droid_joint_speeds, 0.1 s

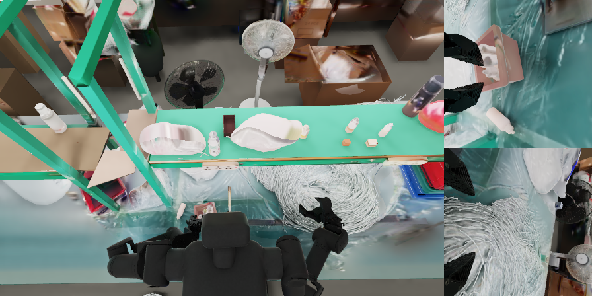R joints 14 -9 -41 -109 14 26 66, 379 -460 230, 76 27 -59, 35 -94 2, 95. L joints -11 53 -64 -119 -105 -11 -61, 327 154 120, 58 -2 -81, 3 100 -1, 32. Camera -106 -13 1591, 53 2 -85, -1 -100 -2

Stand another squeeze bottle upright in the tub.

[0.00, 0.00, 0.00, 0.00, 0.00, 0.00, 0.00, 0.00, 0.41, 0.85, -0.06, 0.11, -0.72, 0.76, 1.24, 0.45]
